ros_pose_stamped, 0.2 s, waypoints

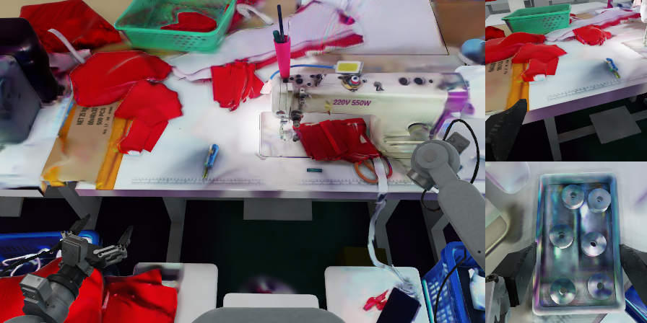R 638 -492 12, 38 -41 -83, -72 -69 0, 71. L 418 330 155, 92 -26 -28, -27 -96 2, 100. Camera 14 12 990, 56 3 -83, 2 -100 -2
right_pose: {position: {x: 0.6383, y: -0.4920, z: 0.0118}, orientation: {x: 0.879, y: -0.376, z: 0.269, w: 0.118}}
right_gripper: {position: 0.0712}
left_pose: {position: {x: 0.4181, y: 0.3299, z: 0.1547}, orientation: {x: 0.793, y: -0.102, z: 0.594, w: 0.090}}
left_gripper: {position: 0.1004}

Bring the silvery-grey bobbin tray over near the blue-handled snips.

right_pose: {position: {x: 0.6310, y: -0.4916, z: 0.0199}, orientation: {x: 0.879, y: -0.375, z: 0.269, w: 0.118}}
right_gripper: {position: 0.0546}
